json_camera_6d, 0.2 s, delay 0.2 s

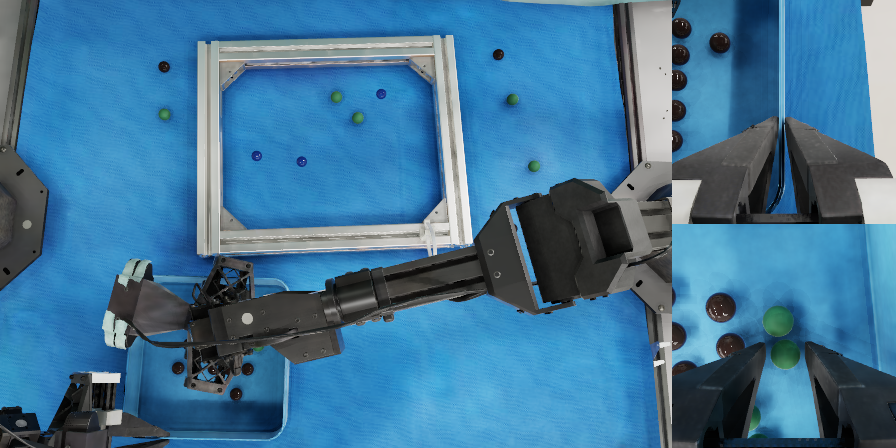R -155 125 756, -29 15 95, 19 -96 21, 22. L -207 248 686, 71 16 69, -2 98 -21, 3. Camera 791, 3 -21 -98
{"right": {"position": [-0.155, 0.125, 0.756], "rotation": [-0.938, -0.243, -0.247, 0.194, -0.959, 0.206], "gripper": 0.022}, "left": {"position": [-0.207, 0.248, 0.686], "rotation": [0.704, -0.138, -0.697, -0.017, 0.978, -0.210], "gripper": 0.003}}

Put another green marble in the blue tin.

{"right": {"position": [-0.151, 0.114, 0.723], "rotation": [-0.938, -0.243, -0.247, 0.194, -0.959, 0.206], "gripper": 0.021}, "left": {"position": [-0.207, 0.248, 0.686], "rotation": [0.704, -0.136, -0.697, -0.018, 0.978, -0.208], "gripper": 0.000}}
